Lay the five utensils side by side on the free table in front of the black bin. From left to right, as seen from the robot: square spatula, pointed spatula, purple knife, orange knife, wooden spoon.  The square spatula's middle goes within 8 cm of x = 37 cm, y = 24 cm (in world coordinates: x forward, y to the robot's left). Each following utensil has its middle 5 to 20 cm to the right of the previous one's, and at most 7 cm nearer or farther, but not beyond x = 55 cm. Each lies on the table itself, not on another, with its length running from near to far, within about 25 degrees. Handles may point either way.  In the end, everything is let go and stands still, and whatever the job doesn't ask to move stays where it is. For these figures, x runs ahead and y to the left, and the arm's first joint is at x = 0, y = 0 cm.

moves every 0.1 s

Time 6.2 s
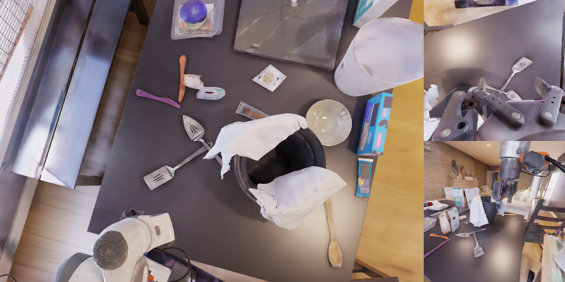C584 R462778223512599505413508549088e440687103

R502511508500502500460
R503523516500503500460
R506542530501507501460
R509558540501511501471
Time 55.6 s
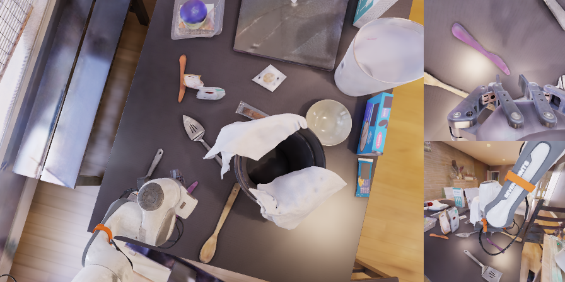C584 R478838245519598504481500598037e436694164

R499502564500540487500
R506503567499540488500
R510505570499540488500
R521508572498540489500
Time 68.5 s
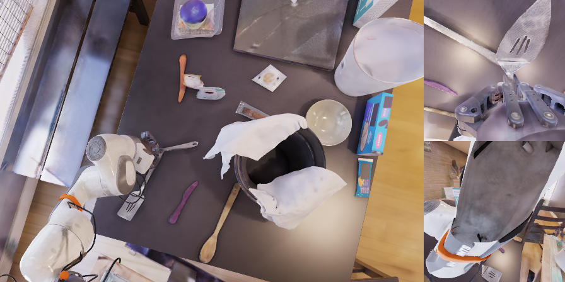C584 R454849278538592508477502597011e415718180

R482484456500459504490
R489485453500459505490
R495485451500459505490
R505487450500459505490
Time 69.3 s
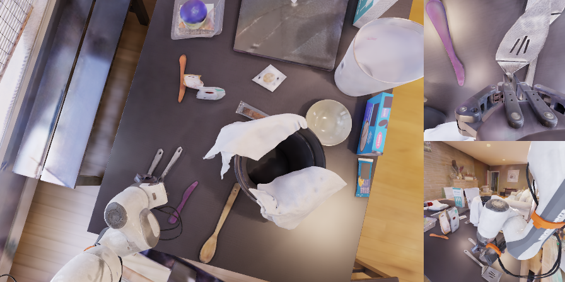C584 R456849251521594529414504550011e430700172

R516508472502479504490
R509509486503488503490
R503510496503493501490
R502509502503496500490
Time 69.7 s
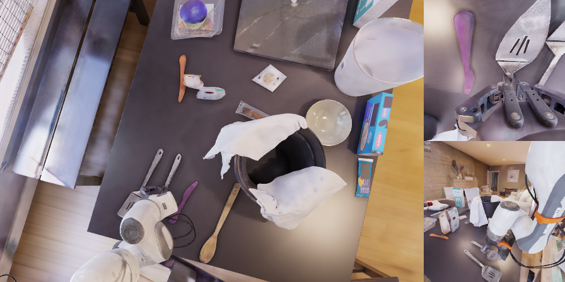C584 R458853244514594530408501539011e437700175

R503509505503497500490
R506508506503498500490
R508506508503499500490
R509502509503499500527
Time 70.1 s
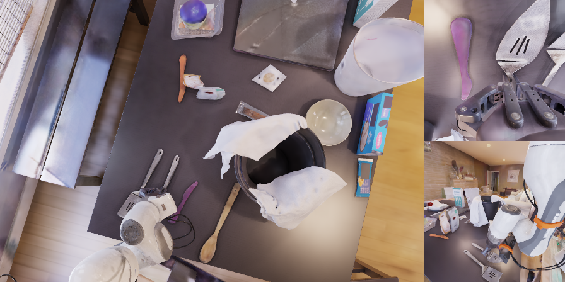C584 R457856243513594531407501538011e436702177

R509500509503499500527
R508499509503499499527
R508499508503499499517
R508499508503499499508
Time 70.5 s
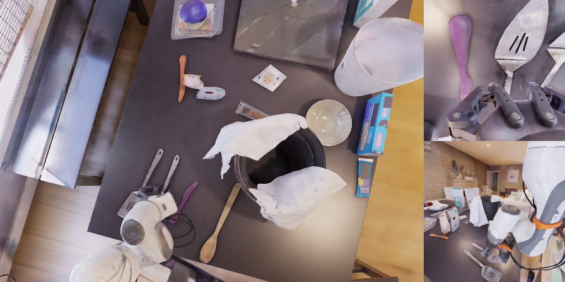C584 R458856244513594532407500538038e436703178

R508499507
R508499505
R505499503
R503499501
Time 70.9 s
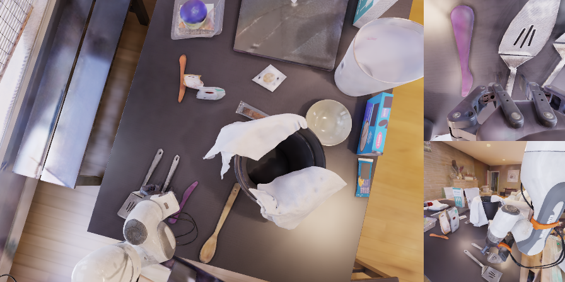C584 R459856246513593533407500537038e436704179

hold
hold
hold
hold
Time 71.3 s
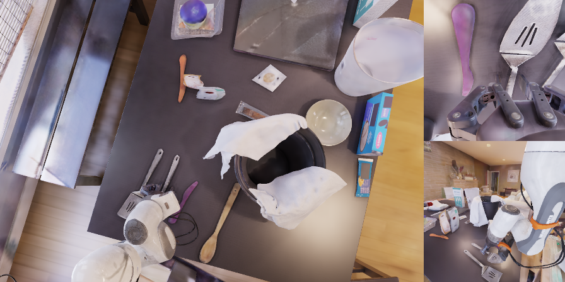C584 R460856246514593533407500537038e436704179

R498500499
R498500499
R498500499
hold
hold
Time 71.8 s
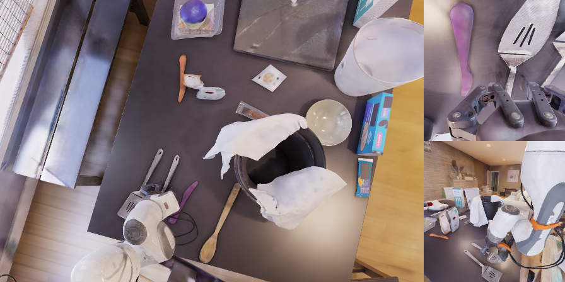C584 R459856246513593534407500537038e435704178

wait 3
R500485499
R500471499
R497456506
R492447512499499501500
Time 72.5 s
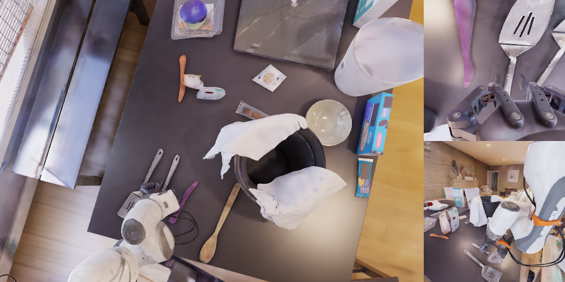C584 R461852248515593535407501537038e435701176

R485452526499498502500
R481461539500498502500
R484475558501497501500
R488487573501496499500
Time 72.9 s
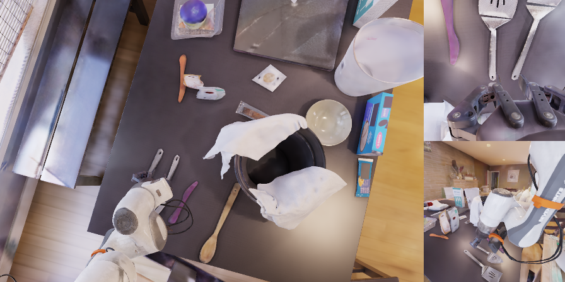C584 R455839260512592537406499535038e440696169

R500495583502496498500
R511501589502496498500
R521506591502496497500
R527508591502495498500
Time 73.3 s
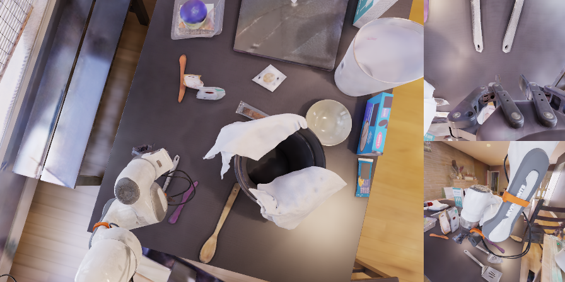C584 R457837283512590541405499530038e445701178

R529509591502495498500
R529508591502495498500
R528508590502496499500
R527509589502496499500
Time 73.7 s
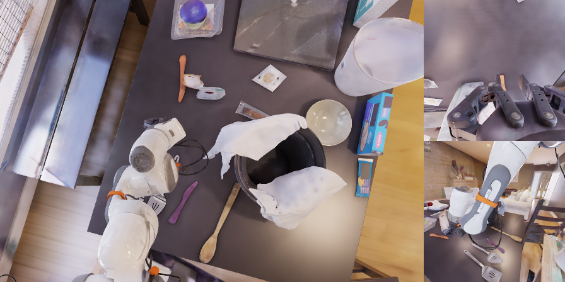C584 R465837307512589544403500525038e453712190

R521513576501497500500
R517516563
R510514542
R505510527
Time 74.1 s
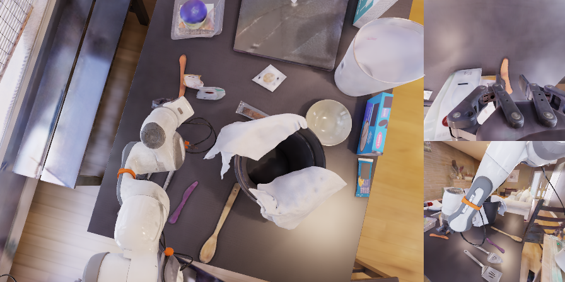C584 R470841323511588546403500523038e458723198

R502505515
R501501509
R502499506
R503498504
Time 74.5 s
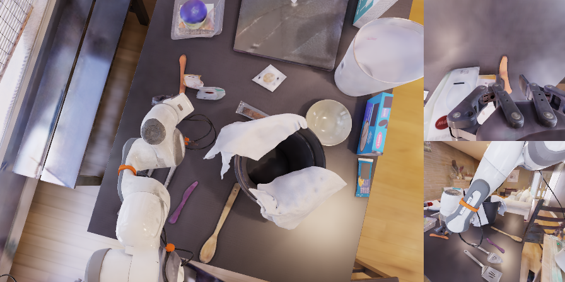C584 R470842325511588546403500523038e458726199

R503498503
R502500502
hold
R500502500
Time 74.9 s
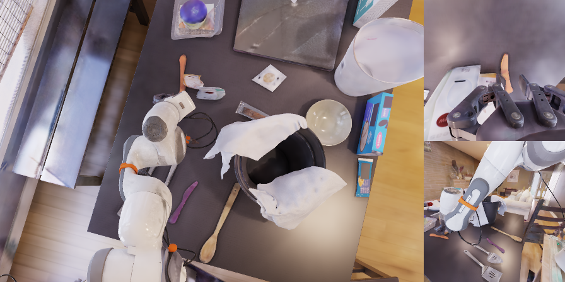C584 R471841326511589545403500523038e459726199

hold
hold
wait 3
R501509506
R503519513
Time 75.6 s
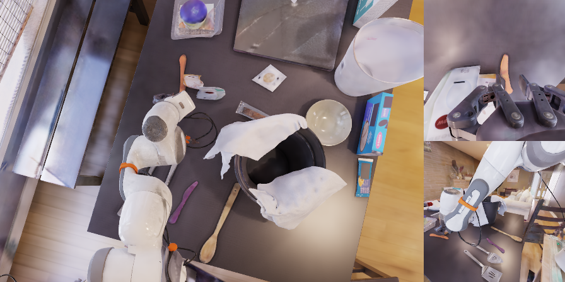C584 R471842326511589545403500523038e459727200

R505531519
R506540523
R505537522
R504530519
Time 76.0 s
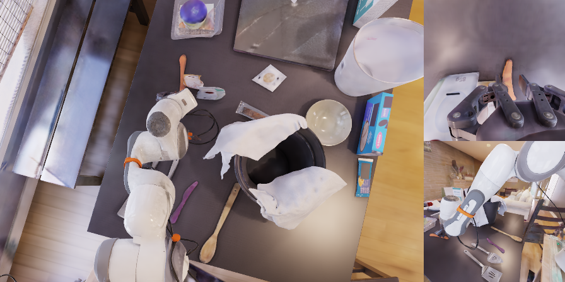C584 R472852331511589544403500523038e460736204

R502520516
R501512513
R500507510
R500504507
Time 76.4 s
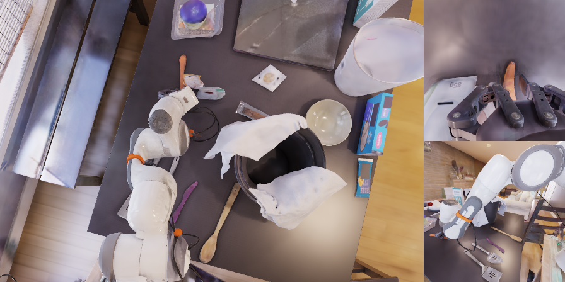C584 R473856334511589545403500523038e460742206

R500503505
R500503503
R500502502
R500502501
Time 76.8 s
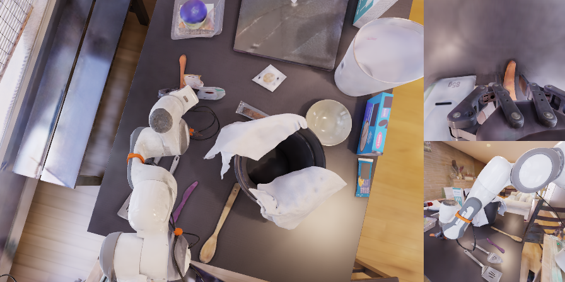C584 R473857334511589545403500523038e461744206

hold
hold
hold
hold
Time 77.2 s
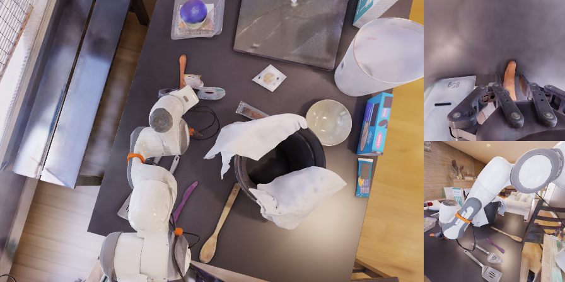C584 R473857335511589545403500523038e461744206

hold
hold
R500501500
R500502500
R500502500
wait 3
R500501500501500500462
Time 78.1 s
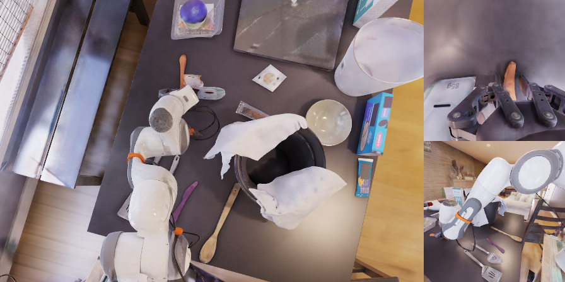C584 R473858335511589545403500523036e461744206

R500501500501500500462
R500501500501500500465
R499502499500500500475
R499502499500500500480
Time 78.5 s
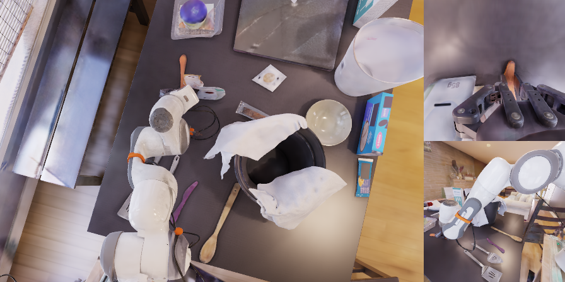C584 R473857335511589545403500523019e460744206

R499502499500500500480
R499502499500500500480
R499502499
R499502499
R499502499
R499502499
R495495494
R492489488
R486482479
R482474471
R483467468
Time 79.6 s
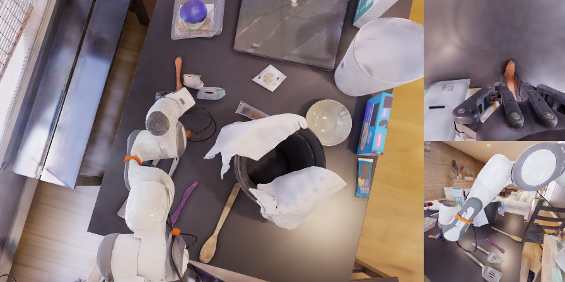C584 R468857332509589546402499521019e459741205

R487461467
R495465473
R501472479
R504479485
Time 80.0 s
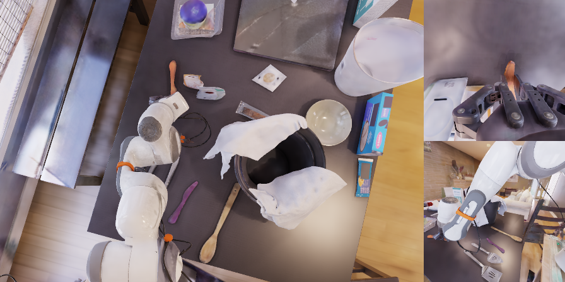C584 R465851327509589545402500521019e456733203

R505484490
R505486493
R503488495
R501491496
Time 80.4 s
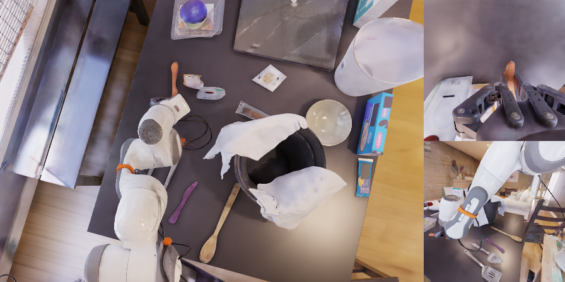C584 R466849325510589545403499523019e456730201

R500495498
hold
hold
R501502501
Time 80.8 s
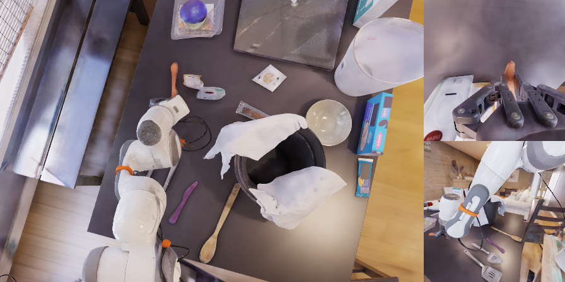C584 R466847324511589545403500524019e456728200

R500502502
R500502503
R500501503
R500501503
R500501503
R500501503
R500501503
R499501489
R497501475500502500490
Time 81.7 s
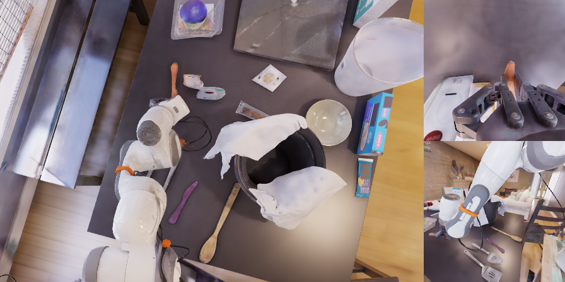C584 R466847324511588545403500524019e455727200

R495501450499504500490
R493499429498507500490
R495494413497509500490
R497490403496510501490
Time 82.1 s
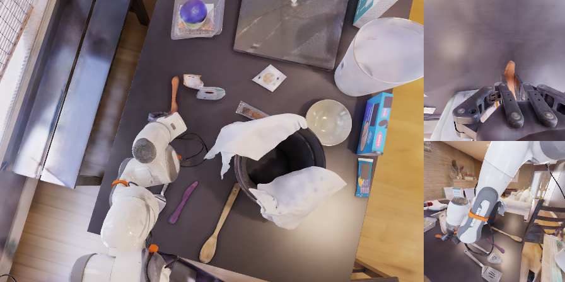C584 R465850309514588545404501529019e449721196

R504488399495511501490
R510488398495512502490
R518489400495513502490
R522491403496513503490
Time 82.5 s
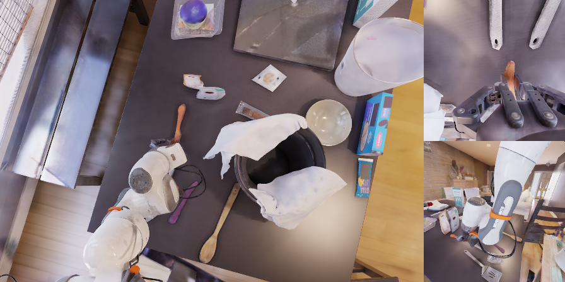C584 R468849286519590540408503538019e442711188

R525492406496513503490
R527492408497513503490
R527492410497513503490
R526492412497512504490
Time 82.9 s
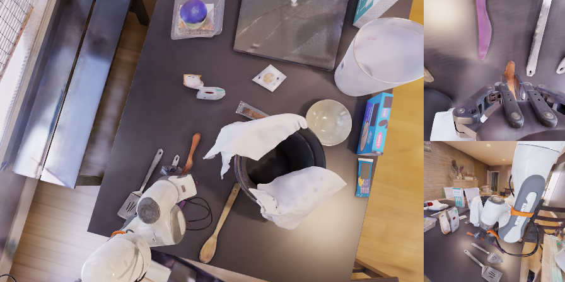C584 R479849258524591533414504551019e441703179

R524493414498511504490
R523493417498510504490
R520495428499508503490
R517496438499506502490
